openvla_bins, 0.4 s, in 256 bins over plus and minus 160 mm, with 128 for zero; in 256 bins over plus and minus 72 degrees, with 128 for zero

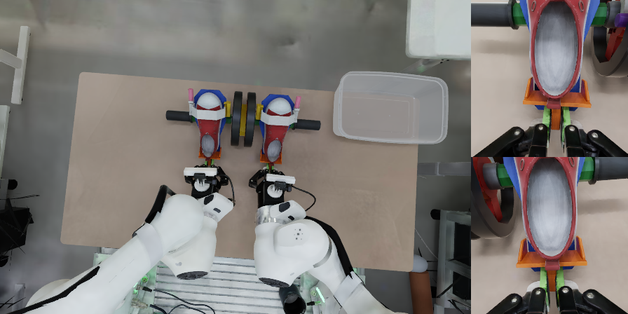R 109 27 757, 7 -73 67, 100 9 -1, 10. L -82 14 757, 6 -72 69, 100 7 -1, 9. Camera 819, 0 -5 -100

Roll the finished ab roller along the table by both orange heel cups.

128 127 135 134 129 128 0 128 127 135 134 129 128 0
